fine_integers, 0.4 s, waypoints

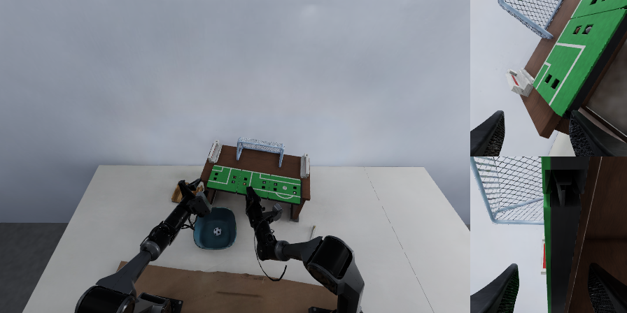R 389 1 223, 96 28 0, 0 0 -100, 53. L 383 187 259, 93 -31 -21, -33 -43 -84, 53. Camera -93 33 987, 66 4 -75, 7 -100 1
38895,51,22342,-13269,10002,-9972,5298,38316,18668,25877,-16754,13513,-16382,5316

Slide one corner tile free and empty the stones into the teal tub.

38894,54,22335,-13272,10003,-9969,5382,36496,14049,23191,-9210,16273,-16242,5354
